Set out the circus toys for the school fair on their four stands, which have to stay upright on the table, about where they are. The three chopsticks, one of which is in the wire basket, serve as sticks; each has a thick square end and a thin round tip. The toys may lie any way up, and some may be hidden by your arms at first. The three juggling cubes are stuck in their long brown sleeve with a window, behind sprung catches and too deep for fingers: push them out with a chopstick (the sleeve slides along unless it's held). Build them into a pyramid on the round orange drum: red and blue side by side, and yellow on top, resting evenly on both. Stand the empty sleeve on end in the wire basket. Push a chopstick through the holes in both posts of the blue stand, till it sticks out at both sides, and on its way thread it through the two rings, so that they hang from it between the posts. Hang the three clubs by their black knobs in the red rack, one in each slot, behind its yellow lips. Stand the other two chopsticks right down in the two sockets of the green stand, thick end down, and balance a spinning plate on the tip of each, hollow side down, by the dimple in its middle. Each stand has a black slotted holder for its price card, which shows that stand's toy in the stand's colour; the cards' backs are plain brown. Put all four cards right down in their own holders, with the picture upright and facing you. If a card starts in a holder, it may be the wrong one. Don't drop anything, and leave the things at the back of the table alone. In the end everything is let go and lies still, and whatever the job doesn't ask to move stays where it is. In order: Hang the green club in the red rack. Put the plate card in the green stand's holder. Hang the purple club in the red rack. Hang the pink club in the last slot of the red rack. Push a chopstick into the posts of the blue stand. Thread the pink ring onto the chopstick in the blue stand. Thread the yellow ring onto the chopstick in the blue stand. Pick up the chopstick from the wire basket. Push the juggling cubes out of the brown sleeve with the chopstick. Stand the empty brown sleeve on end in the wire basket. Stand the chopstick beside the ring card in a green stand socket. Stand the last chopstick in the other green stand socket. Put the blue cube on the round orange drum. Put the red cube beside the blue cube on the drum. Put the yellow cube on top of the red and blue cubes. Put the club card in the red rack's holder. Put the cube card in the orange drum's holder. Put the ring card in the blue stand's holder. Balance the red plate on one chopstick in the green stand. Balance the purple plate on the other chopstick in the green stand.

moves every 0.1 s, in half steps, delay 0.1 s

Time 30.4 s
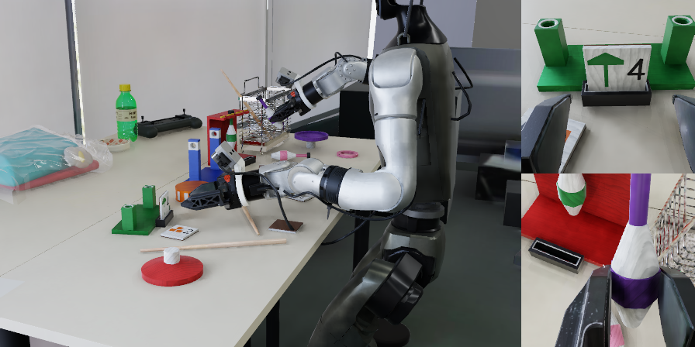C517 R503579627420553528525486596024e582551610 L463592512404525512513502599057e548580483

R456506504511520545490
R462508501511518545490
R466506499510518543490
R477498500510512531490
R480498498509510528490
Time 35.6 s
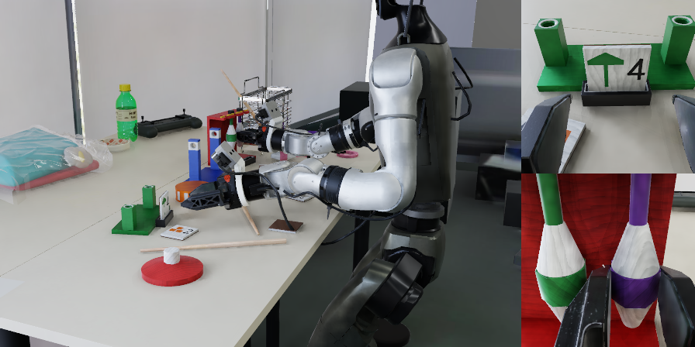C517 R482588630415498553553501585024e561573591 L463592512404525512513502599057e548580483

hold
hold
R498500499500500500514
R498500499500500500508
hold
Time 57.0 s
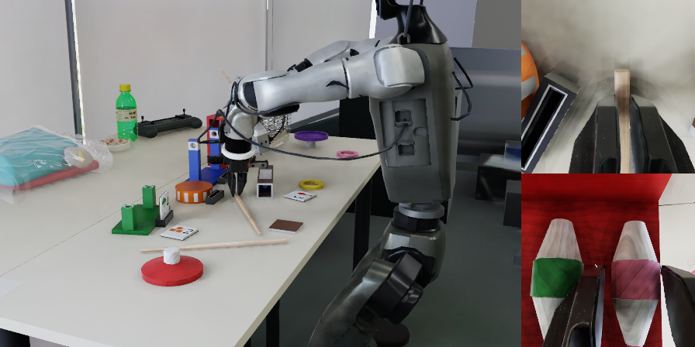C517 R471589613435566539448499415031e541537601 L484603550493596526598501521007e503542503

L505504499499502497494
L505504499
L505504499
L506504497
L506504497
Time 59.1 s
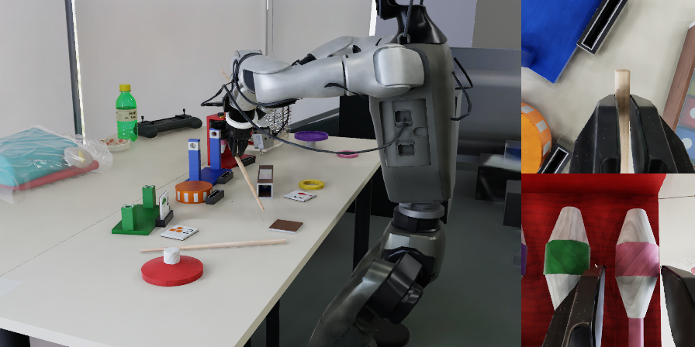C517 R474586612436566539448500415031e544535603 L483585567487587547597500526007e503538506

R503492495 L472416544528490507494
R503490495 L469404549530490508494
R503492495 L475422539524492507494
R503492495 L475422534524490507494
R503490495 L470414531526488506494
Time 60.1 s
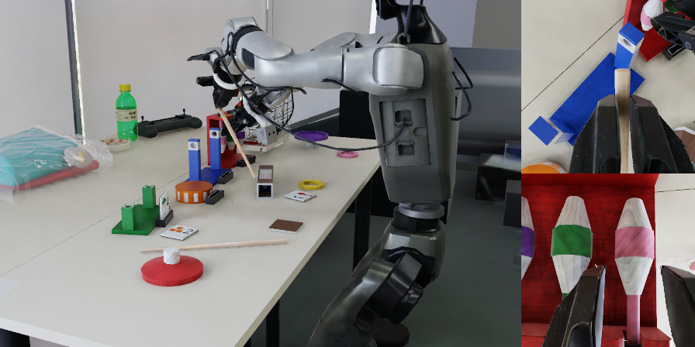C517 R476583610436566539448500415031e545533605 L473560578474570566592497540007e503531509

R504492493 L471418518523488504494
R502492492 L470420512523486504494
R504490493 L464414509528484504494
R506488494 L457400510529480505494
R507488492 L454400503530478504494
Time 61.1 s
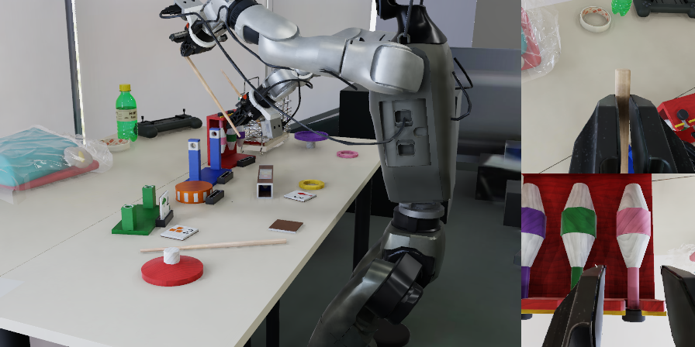C517 R479578609435565540446497416031e548530607 L455532578451547574576481562007e505522513

R507498495487510511500 L460434477527478502494
R511496497484512512500 L452432467529472498494
R506496497488510509500 L466442475523478500494
R508494498483512513500 L464454467523476500494e497504494
R512494500480516518500 L461456459526472499494
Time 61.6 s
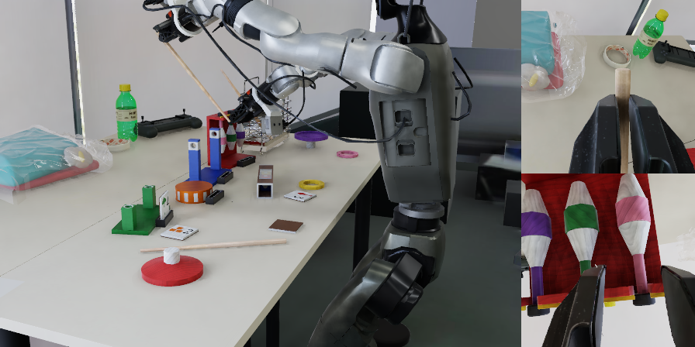C517 R480576609433563540439486422031e551531608 L445525573439537570562468571007e505520512

R520490502473522523500 L451458441529464498494
R520488502472524525500 L452464435530462497494
R524486507471526527500 L459476435531464495494
R524488507471524527500 L466482436531466495494
R516490505479516520500 L480476458523478500494
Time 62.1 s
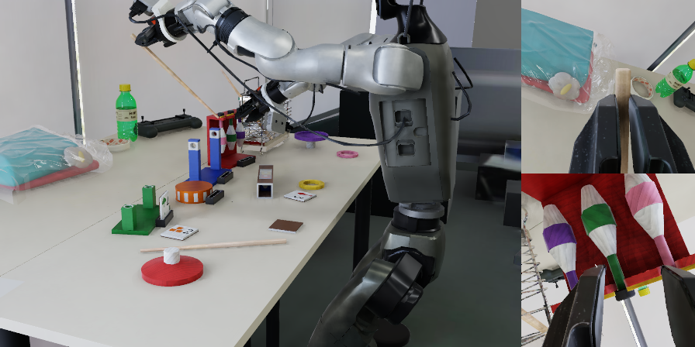C517 R485575611431559541431462438031e556533611 L435526559424532556538451579007e503527508

R514492504480514518500 L485480459522478499494
R519494507477518519500 L484494449521474496494
R518496508481516517500 L486492453520478498494
R517494507480516518500 L489492455520478498494
R520496509479516520500 L489502447521476496494e503540490
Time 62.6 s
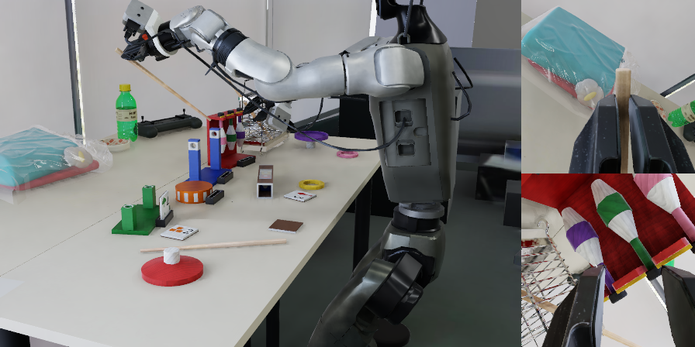C517 R489573614429556542430445455031e561535612 L430532548417532545519440578007e502536503

R520498509480516518500 L491502451520478498494e504538493
R520498509480516518500 L492500447517476498494
R523498511479518520500 L492506442518472497494
R523500511480516518500 L494508450516476496494
R522498510482516519500 L498512452518476497494
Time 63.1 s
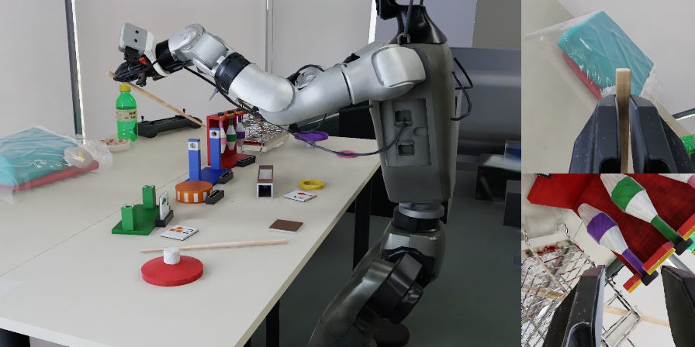C517 R494573617427553543433430474031e566537613 L429542536412536533499431572007e504546500

R525500512479516520500 L500520452518476497494
R525500512482516519500 L503518455516476496494
R525498512482518519500 L505516456517476494494
R526500511479518520500 L507524456518476492494
R528502512480516518500 L508524458517478494494e517532503
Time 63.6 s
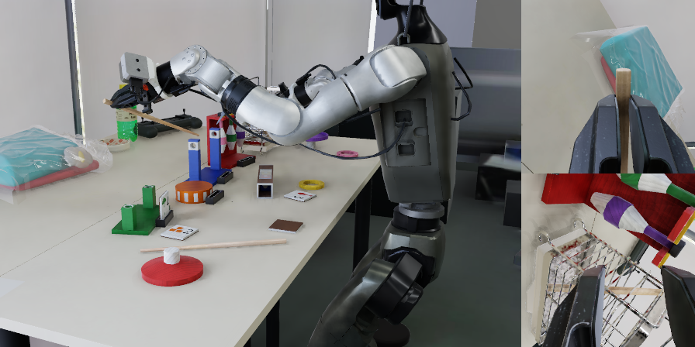C517 R500574620426550545441419494031e571540613 L429553525411542519479425563007e507555497

R528500512482516519500 L509524461517478494494e518532506
R528500512481518521500 L510528455516474493494
R526500511482516519500 L510524455513476494494
R528500512481516521500 L515524462513476494494
R531502511480518523500 L519530463514474492494
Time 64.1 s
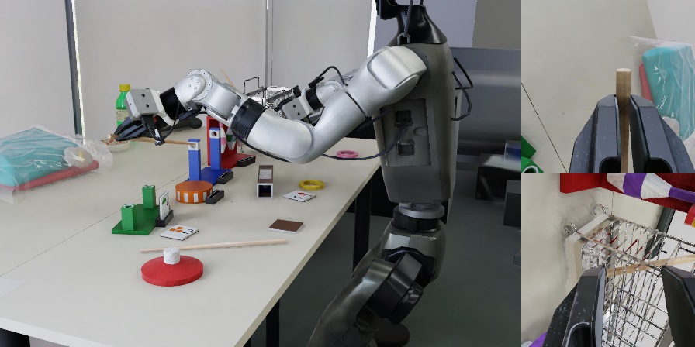C517 R507576623427548549453413514031e578543613 L433566517414551510459422548007e512563497

R525500508482516519500 L517524471513478494494
R526498506481516521500 L520522470514476492494
R534504508480518523500e548536482 L526530471516474488494
R528504507484514519500e541532482 L522520478513478494494
R526494511486516524500 L525512493510480494494
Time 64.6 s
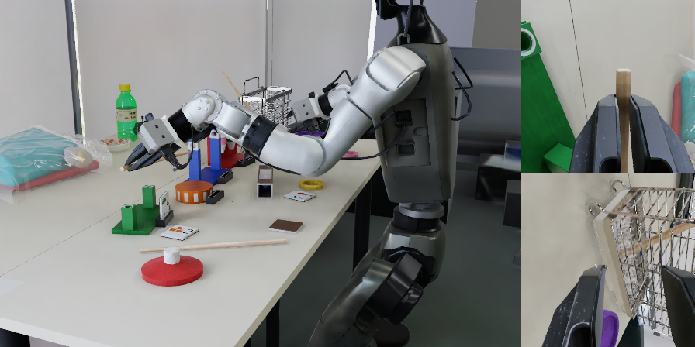C517 R515580626429548552467413536031e587549610 L439579510421561500442425531007e517569498

R534494513484520528500 L531512506511480493494
R548510509475524527500 L521502508507486495494
R548508509474524529500 L505486503502492504494
R550508510474524529500 L497478501499498506494
R551510509474524529500 L495478504498500508494
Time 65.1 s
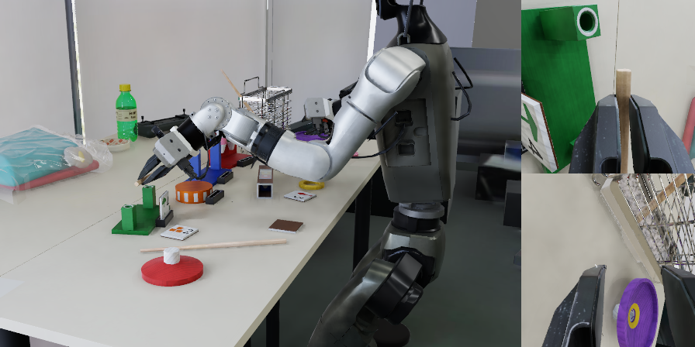C517 R525583629431544557492417555031e598556603 L444584510426567496434428519007e520572501

R552512507477524528500 L495480504499502506494
R554516506475524527500 L495480504499502506494
R555516504473524526500 L496484507
R556516503473524526500 L497488505
R557518501474524524500 L498492503
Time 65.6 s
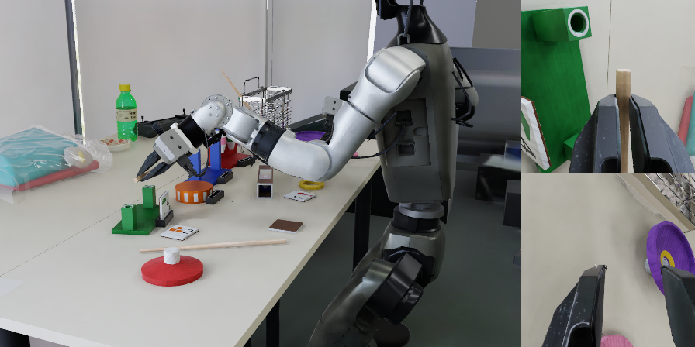C517 R537588630433543561521432570031e608561591 L444582510424565496435426519007e520572501

R558520499474524524500 L497494501
R557520498474524524500
R555520497472524525500
R551518495472522525500
R548518493473522523500
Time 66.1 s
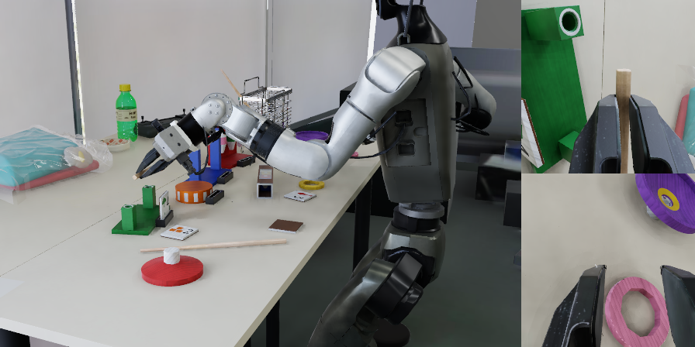C517 R548593631438543566548454575031e614563579 L444581510424565496436426520007e519571501

R535512492480514514500
R530510492481514512500
R530510492481514512500
R533512491481516512500
R526508492487510506500
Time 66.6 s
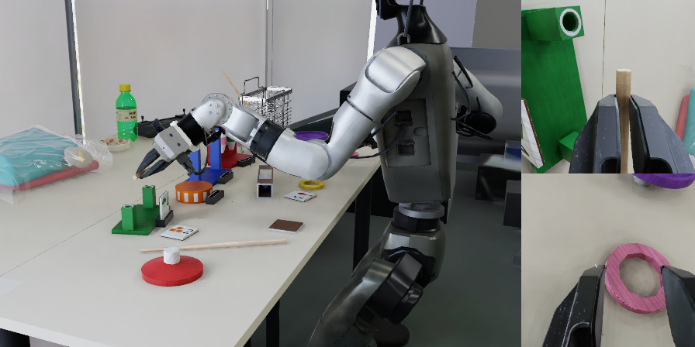C517 R554595631440544567563474573031e615564573 L444581510424565496436426520007e519571501

R524508491486510508500
R526508492482514511500
R528510491479516513500
R527510490475520515500
R525510489471522518500
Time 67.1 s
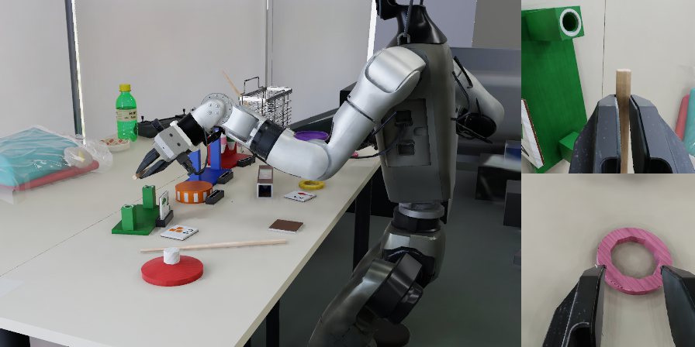C517 R557596631442545568572489568031e615565569 L444581510424565496436426520007e519571501

R518508489480516511500
R510500490491506504500
R509500492
R509502492
R510502490
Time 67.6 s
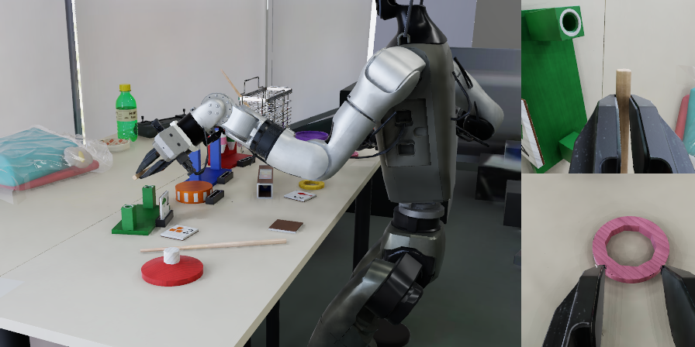C517 R558597631444548568578502562031e614566568 L444581510424565496436426520007e519571501

R510502490
R507502492
R503502495
R500502496
hold
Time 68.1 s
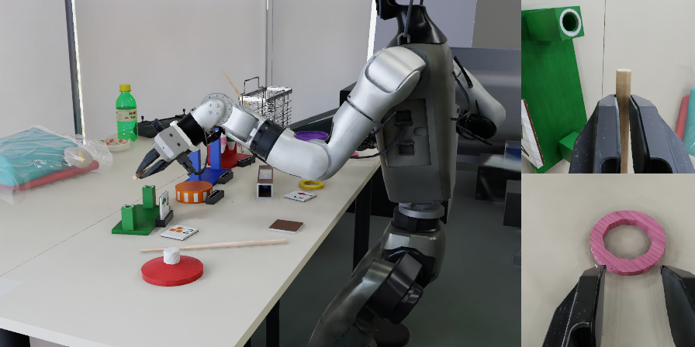C517 R560597630445549568578501563031e615565567 L444581510424565496436426520007e519571501

hold
hold
hold
R502500501500500500540
R500500500500500500540
R500500500500500500530
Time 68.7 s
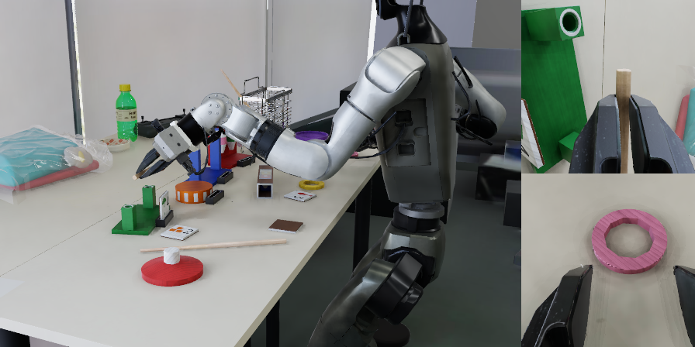C517 R560598630445549568578501563055e615565567 L444581510424565496436426520007e519571501

R500500500500500500511
hold
hold
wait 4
R490510513
R481518524
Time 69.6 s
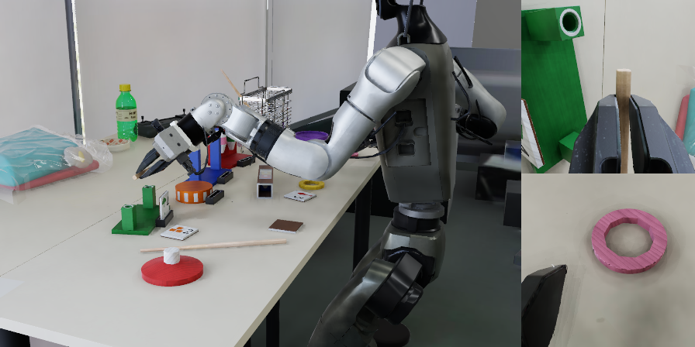C517 R559598630445549568578501563076e615566567 L444581510424565496436426520007e519571501

R481524528
R486522524
R491518520
R490514517
R491512516
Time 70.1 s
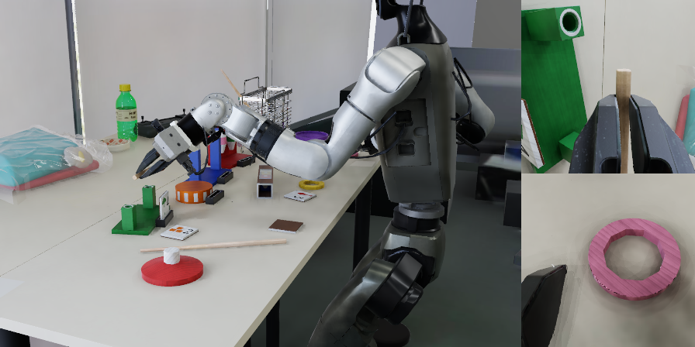C517 R555602634445549567578503562076e611569572 L444581510424565496436426520007e519571501

R490506513
R492504514
R491504516
R492506514
R495506509
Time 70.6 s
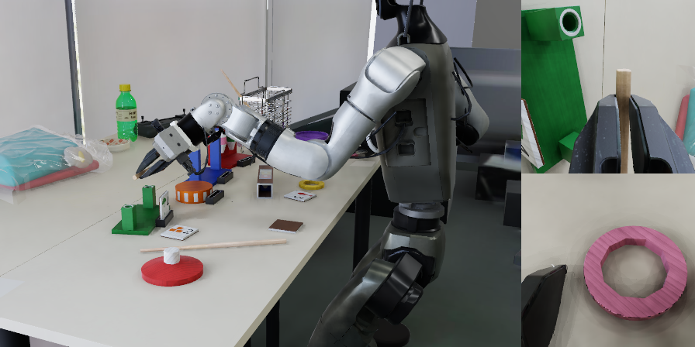C517 R553603637445549567578503562076e609570574 L444581510424565496436426520007e519571501

R498506503
R500506500
R500506500
R500504500
R500504500
R500504500
R500504500
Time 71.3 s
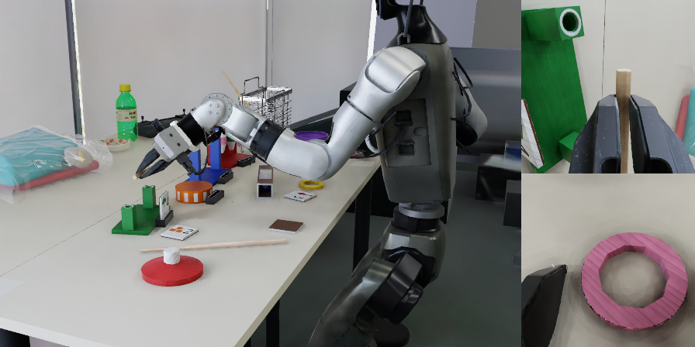C517 R553603638445548568578502562076e608571575 L444581510424565496436426520007e519571501

hold
hold
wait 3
R501502498500502500471
R501502498500502500471
R499502497499500502484
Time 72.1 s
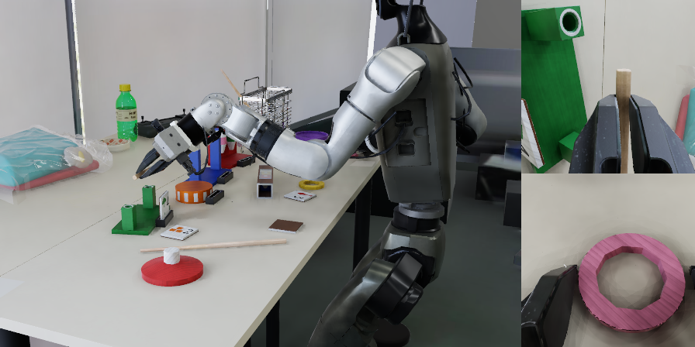C517 R553603638445548568578501562059e608571575 L444581510424565496436426520007e519571501

R499502497497500501493
R499502497497500501493
R499502497499500502493
hold
R499478497497500501490
R499458497496498500490
R495442485483496509490
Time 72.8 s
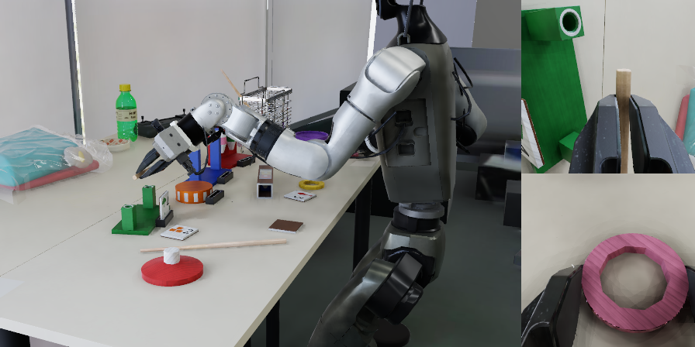C517 R553603637445551567578502563055e608571575 L444581510424565496436426520007e519571501

R488426484475496520490
R476424461469496526490
R470428443464496526490
R465436433468494523490
R463444432472494521490
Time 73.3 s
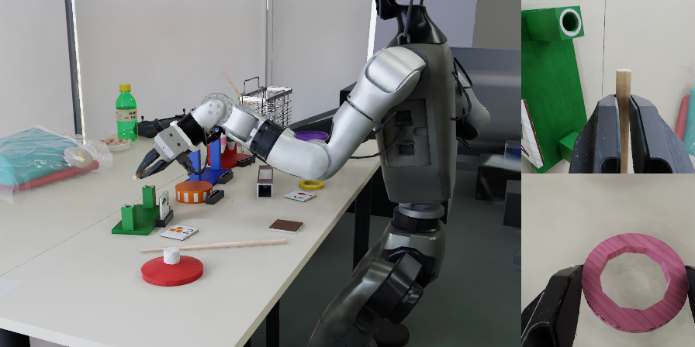C517 R550592628437559551574526562055e611568577 L444581510424565496436426520007e519571501

R465452440477496519490
R463458441478496517490
R459462439477498519490
R455464434476498518490
R450470434473498519490
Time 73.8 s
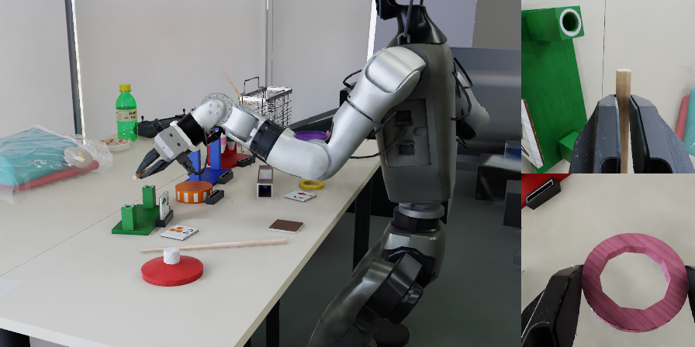C517 R542585613429560536568546558055e610568578 L444581510424565496436426520007e519571501

R448476435474498517490e502486524
R448480435472498516490
R463486456479502513490
R460490458479502513490e476518509
R452490456476502514490
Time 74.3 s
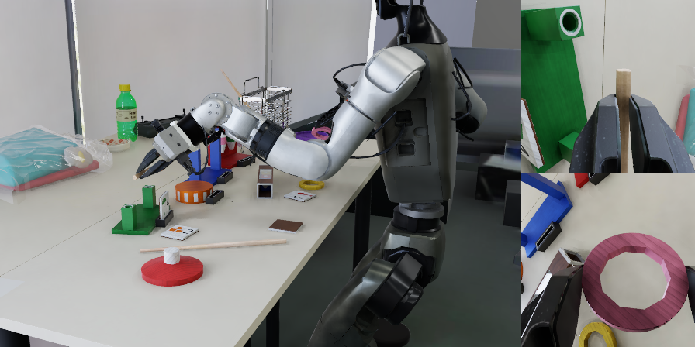C517 R532582599422558522560562551055e609566583 L444581510424565496436426520007e519571501

R441490447475500515490
R462496462482502508490
R457500466482502508490
R448500465481502510490
R435500457477500512490
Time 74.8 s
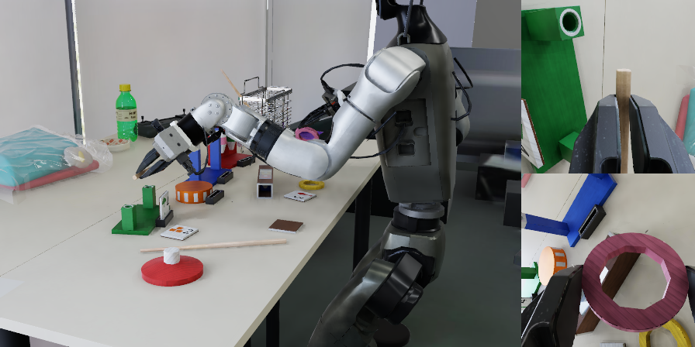C517 R521581588416553510553575541055e599574581 L444581510424565496436426520007e519571501

R455502469483500506490e457520494
R452504472483500506490
R443504471480500507490
R427502467477500512490
R447504476483502509490
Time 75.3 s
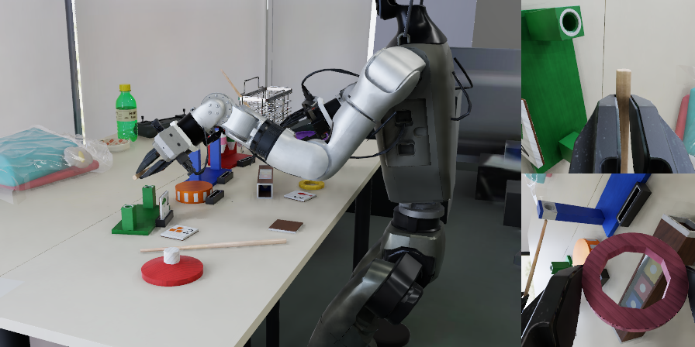C517 R508582579412548500546584530055e587580578 L444581510424565496436426520007e519571501

R445504479483502509490
R434500478480500511490
R422500475477498512490
R443502483482500508490
R442502485481500510490e454500480
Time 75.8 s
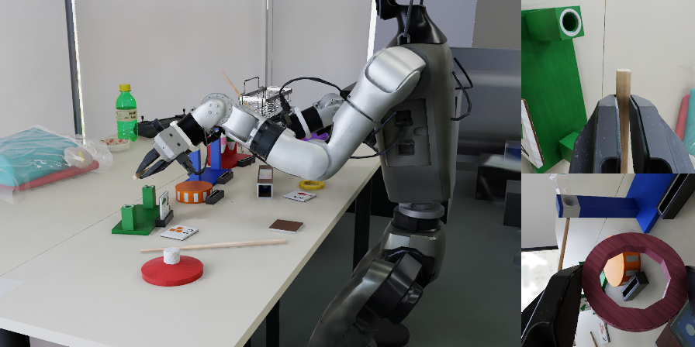C517 R494583573410542491540590518055e576582575 L444581510424565496436426520007e519571501

R430498485476498514490e445498479
R422496487475498515490
R422498494470498515490
R424496495467496518490
R448494498474498513490
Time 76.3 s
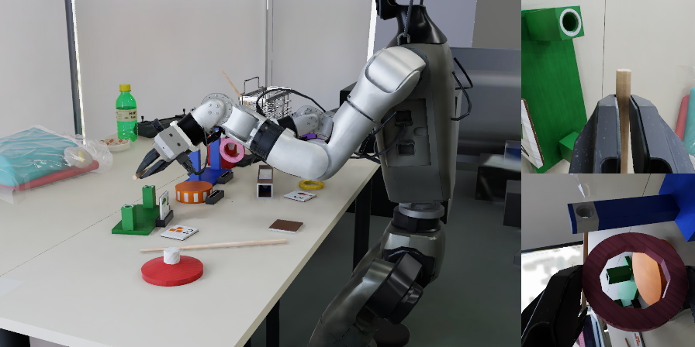C517 R479585569406530482531595501055e566581572 L444581510424565496436426520007e519571501

R457494507485500505490e461488500
R457486514493502505490e457484498
R461484512497502505490
R467490513
R467486513
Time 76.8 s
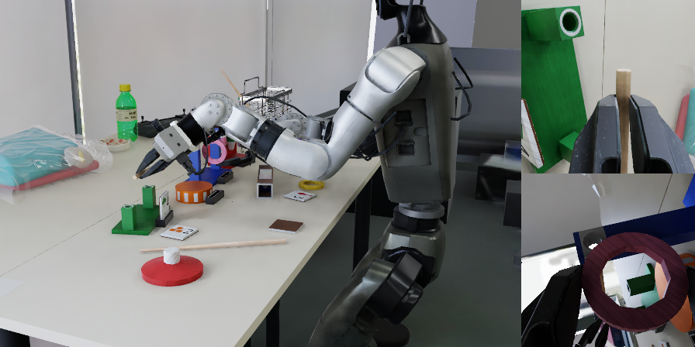C517 R471586570406525478528596491055e557578573 L444581510424565496436426520007e519571501

R466482510
R473484510
R476484509
R475482511e473486491
R475480511e471486490
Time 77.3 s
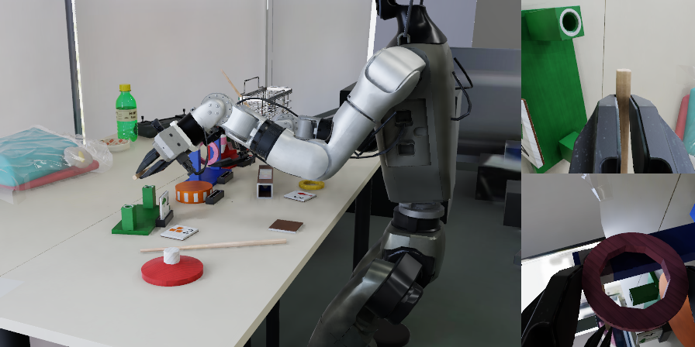C517 R466586571406525477528596491055e553576574 L444581510424565496436426520007e519571501

R474482513
R476482509
R481480505
R487480506
R488478505504502505490
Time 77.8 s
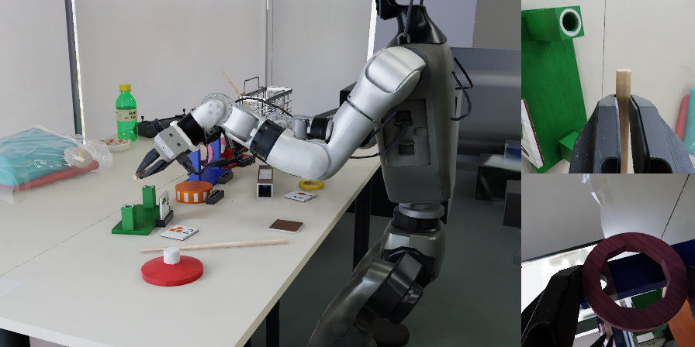C517 R464587572406526477528595490055e550574573 L444581510424565496436426520007e519571501

R488476505504502505490
R488476505504502505490
R488476505503502506490
R493482505
R495488504
R496492502
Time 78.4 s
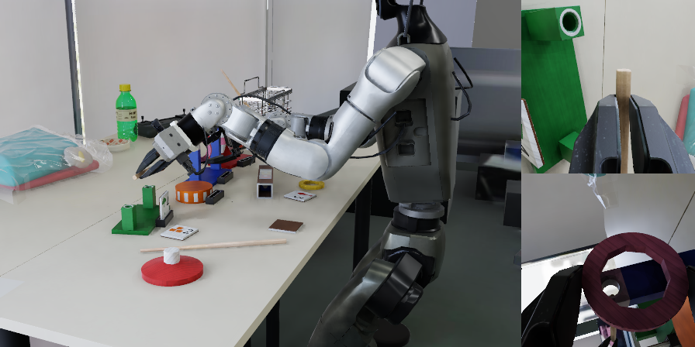C517 R463585573405524478527596491055e549574574 L444581510424565496436426520007e519571501

R497494501
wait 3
R500498496 L503500502
R500494496500498500490 L506502506503500499494
R501496494 L507500511
R501500494 L508504514
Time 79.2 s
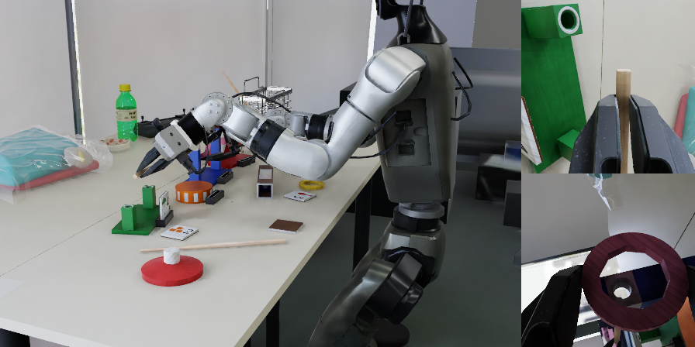C517 R462583573405523479526596491055e549574574 L444581511424565496436426519007e519571501

R500498496 L507504511
R500500496 L506502510
R501500494 L506502510
R501500494e495498488 L505502512
R500500496e495498488 L507500516
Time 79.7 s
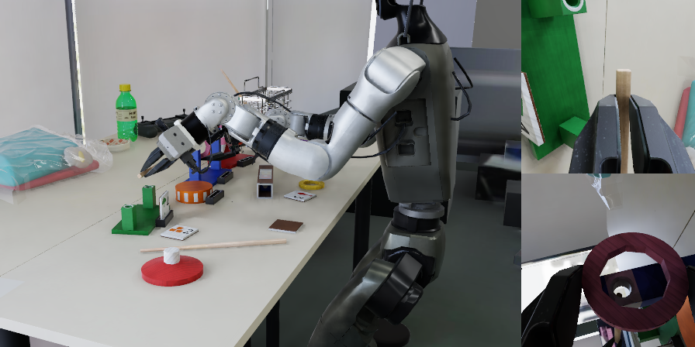C517 R462583572405523478526596492055e549574574 L445581514424565497436426519007e520572503

L507500520
R500504504 L510498527
L509498528
L508498526
R501504498 L506498522
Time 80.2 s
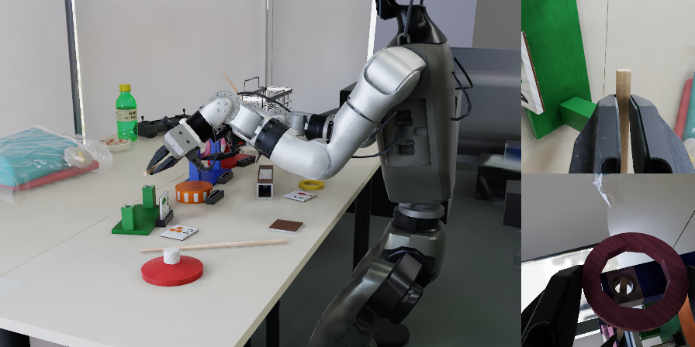C517 R462583572405523478526596492055e549574572 L447582519424565497435426519007e521572506

R499504497 L506500517
R499506497 L506500517
R501508498 L507500516
R501506498 L506500517
R501506498 L505500515
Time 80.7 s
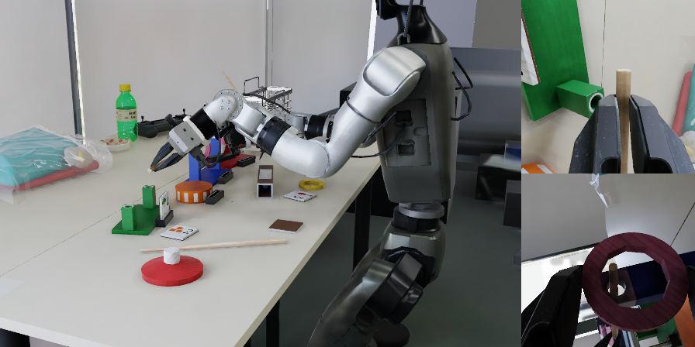C517 R462584572405524478526596492055e549574572 L448581523424565497436426518007e521572508

R501508498 L504500509
R501506498 L502502504
R501504498
hold
hold
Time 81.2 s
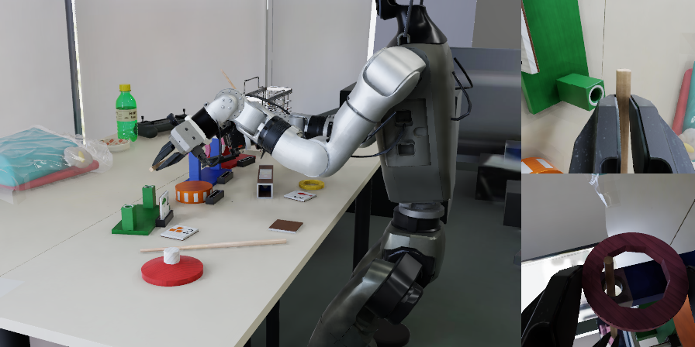C517 R462584572405523478526596492055e549574572 L448581524424565497436426518007e522572509

R502502501500500500514
R502502501500500500514
R500502500500500500509
hold
hold
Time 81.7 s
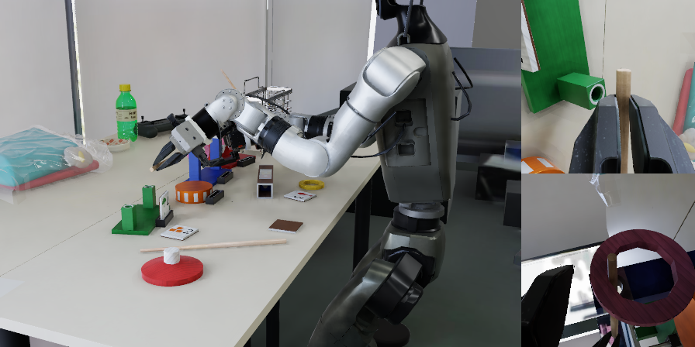C517 R462585572405523478526596492067e549574572 L449581524424565497436426519007e522572510

hold
hold
Re502500504 Le498500499
R510498503
R510496503e511506504 Le498500499
R515490502
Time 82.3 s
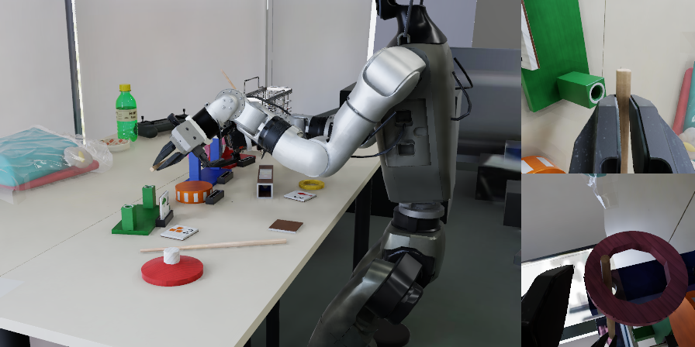C517 R463585573405524479526596492067e549574573 L449581524424565497436426519007e522572510

R510490499e510506506 Le498500499
R520490502
R513490501e513506505 Le500500500
R519488504
R520488502
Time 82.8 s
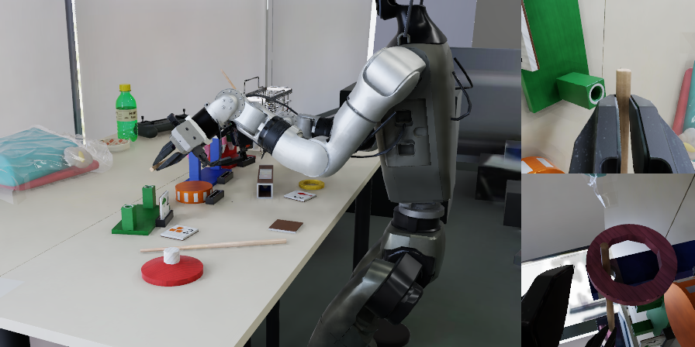C517 R467584574405524479526596492067e553576573 L449581524424565497436426519007e522572509

R515490502
R505490499e506502506 Le500500500
R509494501
R513494501
R517492503
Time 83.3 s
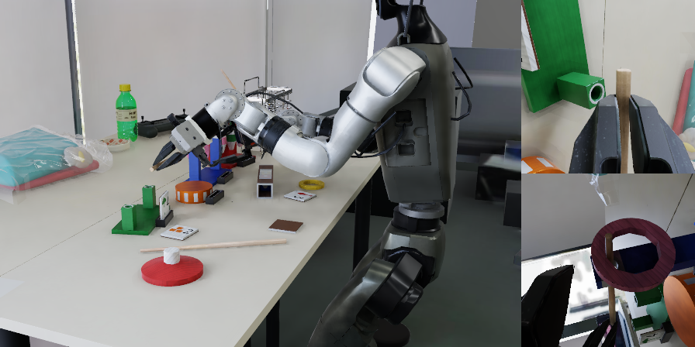C517 R469584574405524479526596492067e555577574 L449581524424565497436426519007e522572509

R517492503
R517492503
R516492505
R510494503
R504494500
